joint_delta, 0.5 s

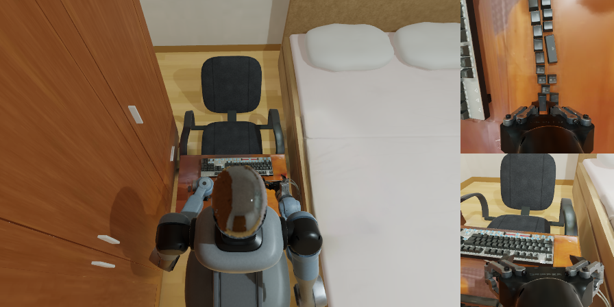R joints -89 80 30 116 6 -31 -5, 410 -205 140, 79 13 -60, 15 -99 -2, 104. L joints 62 -74 -7 -101 84 24 81, 341 179 17, 18 9 -98, -98 5 -17, 15. Camera -166 15 1526, 46 1 -89, -1 -100 -1

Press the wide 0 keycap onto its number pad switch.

L509506499469510506506494
